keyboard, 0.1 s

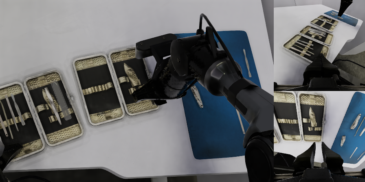R 227 792 285, 1 100 1, 92 -1 38, 19. L -52 834 167, 60 60 53, 72 -11 -68, 0. Camera 851, 21 92 34, 97 -22 0

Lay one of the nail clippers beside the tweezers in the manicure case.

R> d14 f1 w4
